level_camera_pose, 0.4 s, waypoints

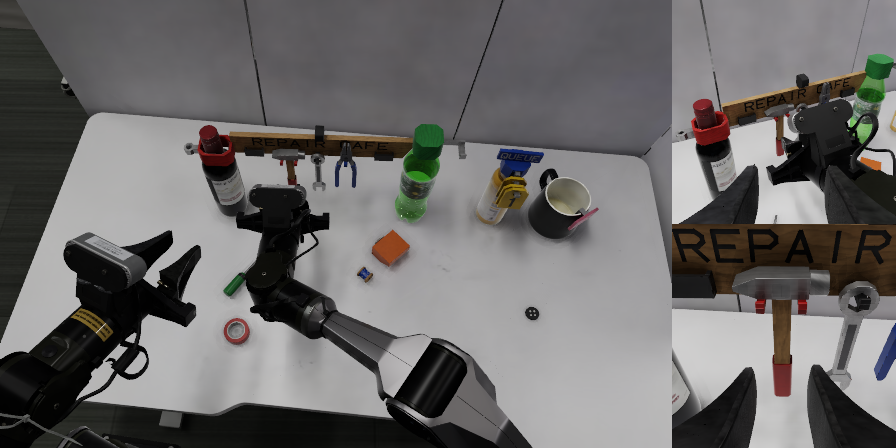R -81 770 456, 3 37 93, 100 0 -3, 26. L -193 595 272, 44 34 83, 88 -1 -47, 36. Camera 938, 0 89 46, 100 0 0
R480693364503537593600500497026 L452649318544534583588499453036

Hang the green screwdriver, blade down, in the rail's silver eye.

R481691361502538593600501497026 L449648318540534585590501457036
